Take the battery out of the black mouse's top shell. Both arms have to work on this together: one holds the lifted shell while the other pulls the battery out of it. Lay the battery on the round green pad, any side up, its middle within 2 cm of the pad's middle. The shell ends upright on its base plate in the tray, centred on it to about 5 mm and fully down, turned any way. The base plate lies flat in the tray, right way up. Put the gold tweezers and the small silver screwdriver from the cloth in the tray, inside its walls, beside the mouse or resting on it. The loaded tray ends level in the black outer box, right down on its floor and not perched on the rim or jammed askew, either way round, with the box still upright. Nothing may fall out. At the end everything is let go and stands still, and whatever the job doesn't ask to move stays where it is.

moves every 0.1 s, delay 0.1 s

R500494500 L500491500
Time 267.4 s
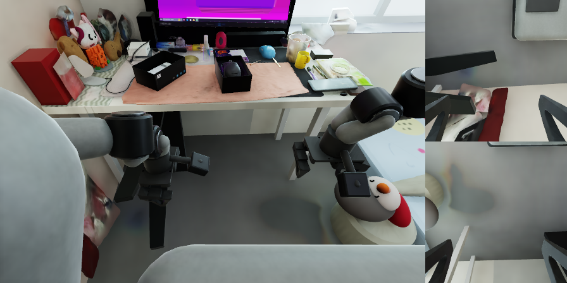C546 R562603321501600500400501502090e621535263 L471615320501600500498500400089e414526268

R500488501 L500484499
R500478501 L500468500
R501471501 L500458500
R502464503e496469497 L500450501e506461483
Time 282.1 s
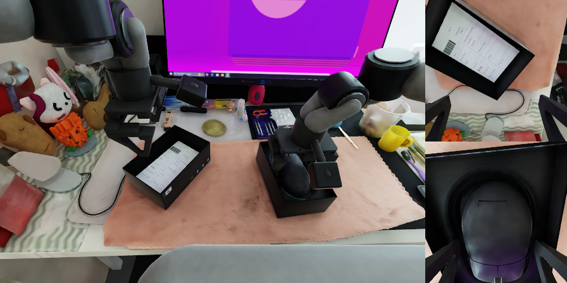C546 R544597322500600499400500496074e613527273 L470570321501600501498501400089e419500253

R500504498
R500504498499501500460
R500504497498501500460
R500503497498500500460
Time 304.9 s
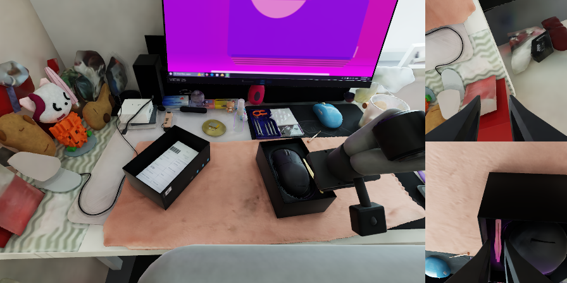C546 R556595313504595532401508487013e613508246 L421558283500600501465501406028e434508195

hold
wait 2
R501491500
R500483500
R503478507501501499500e492487494
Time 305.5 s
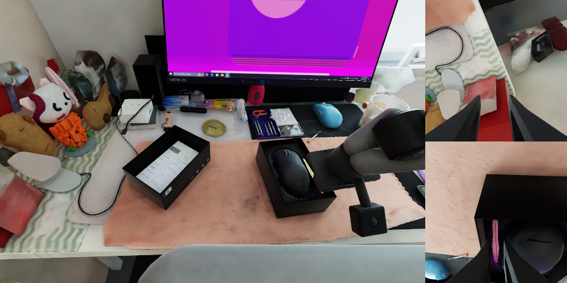C546 R556594313503595531401507487013e613508246 L421558283500600501465501406028e434508195

R506479511500503500500e492487497
R509484524498506501500
R508491532496508503500
R515498539493512502504
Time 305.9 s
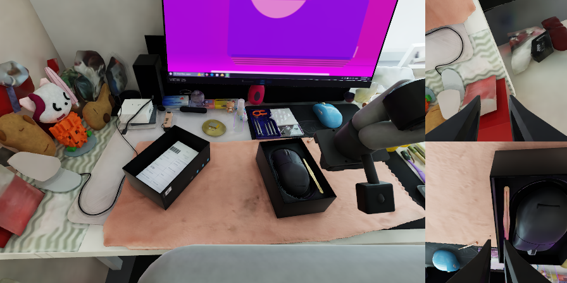C546 R559587319504596528400506495013e611505248 L421558283500600501465501406028e434508195

R515502539491514503500
R515501544492514503506
R515501542491514504500
R514502542491514504505
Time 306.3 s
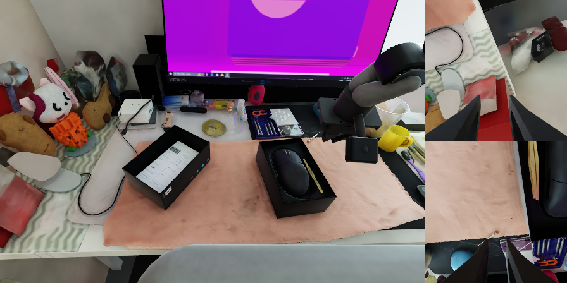C546 R567586337505598517401502516018e610508262 L421558283500600501465501406028e434508195

R514502543491514504500
R512503539492512503500
R511504535492511503500
R506512526494508503500
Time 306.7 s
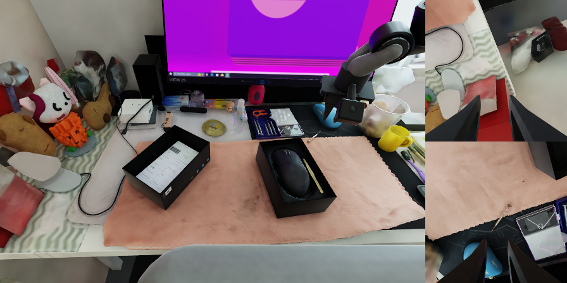C546 R574586354502600505407500536021e606514276 L421558283500600501465501406028e434508195

R504520520496506502500
R500530508497503501500
R500534503
R500528500
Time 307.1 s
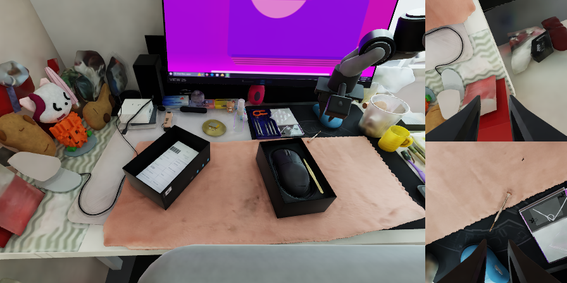C546 R576595361500600499410501543021e603521284 L421558283500600501465501406028e434508195

R499522500
R499511501
R499504501
hold
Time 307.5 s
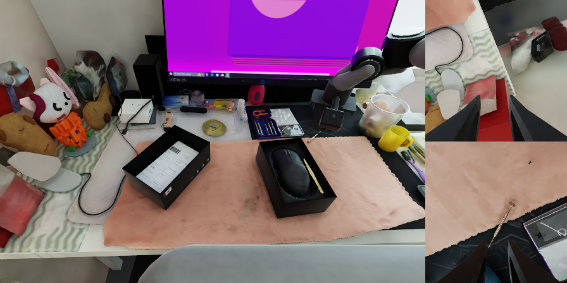C546 R576602360500600499410500543021e603524285 L421558283500600501465501406028e434508195

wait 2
R500508501500499500500
R499518501
R497520499
R497516498
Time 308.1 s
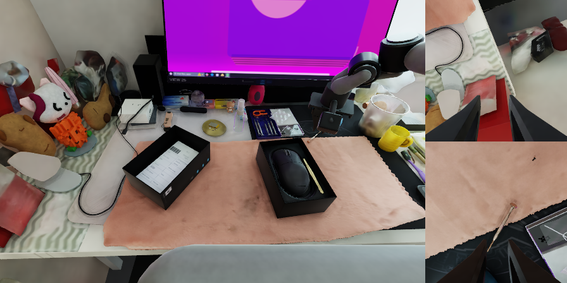C546 R576606361500600499410501543021e603526286 L421558283500600501465501406028e434508195

R499511500
R500510501
R500509500
R499507500
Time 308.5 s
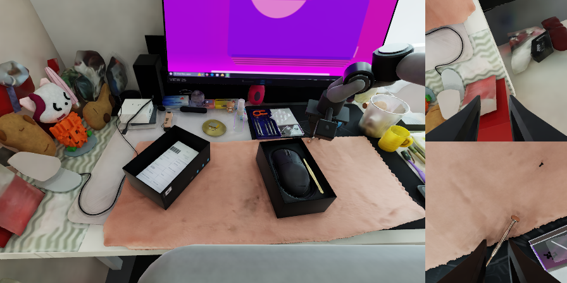C546 R576610361500600499409501542021e602528287 L421558283500600501465501406028e434508195

R499505500
R500505499
R500505499500500500478
R500504499500499500478
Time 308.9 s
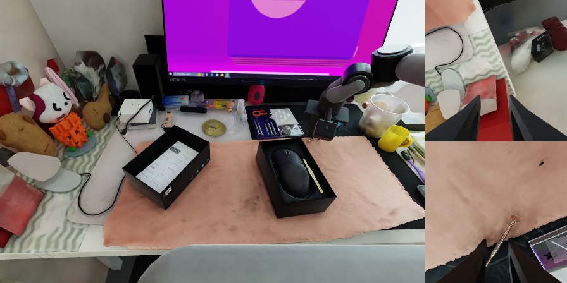C546 R576610361500600499409501542016e602529287 L421558283500600501465501406028e434508195

R497504498499500501491
R497504498
R497504498
R497504498
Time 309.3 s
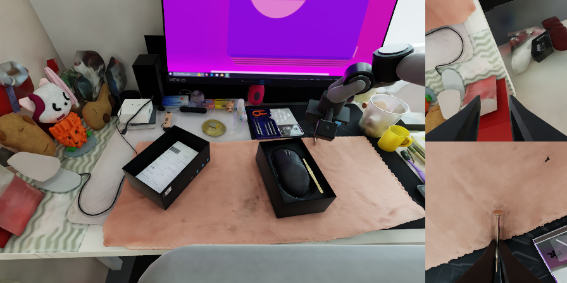C546 R577610361501600499409501542004e602528287 L421558283500600501465501406028e434508195

R497497498
R497488498
R497466499
R500449500
R502441502
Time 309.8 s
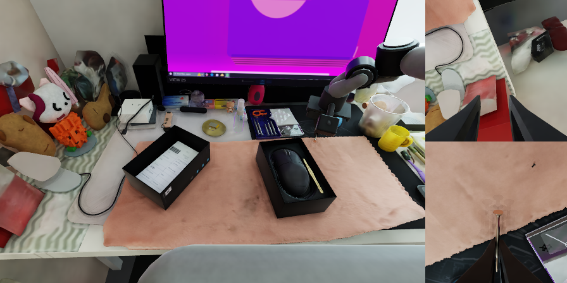C546 R575604361499600497410500543004e602526286 L421558283500600501465501406028e434508195

R501445500
R501468500
R501489500
R501502498
